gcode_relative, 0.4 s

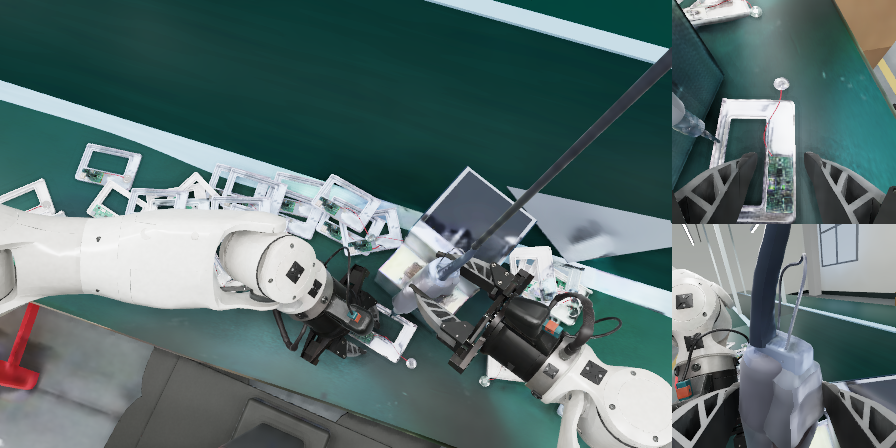R 337 -154 180, 36 92 -18, 91 -39 -17, 55. L 261 -104 13, -13 -57 -81, -98 21 1, 38. Camera 185 -83 832, 27 9 -96, 32 -95 0

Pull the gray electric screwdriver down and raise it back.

T1 G91 G1 X-0.5 Y0.7 Z9.6 A0.0 B0.0 C0.0 S14.9
T2 G91 G1 X0.0 Y0.0 Z0.0 A0.0 B0.0 C0.0 S38.0
